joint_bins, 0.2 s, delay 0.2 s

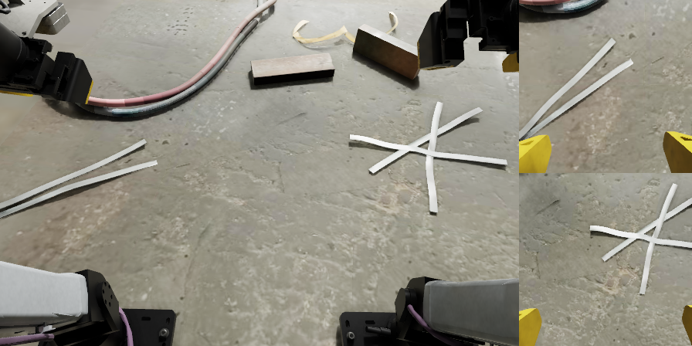R joints -12 76 97 -85 -7 -10, 267 -264 314, 46 4 -89, 1 -100 -4, 94. L joints 18 79 87 -79 8 25, 275 292 258, 36 -3 -93, -14 -99 -3, 75. Camera -74 -11 564, 57 2 -82, 2 -100 -1

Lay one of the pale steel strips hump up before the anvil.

128 128 128 128 128 128 255 145 149 111 144 136 188 87
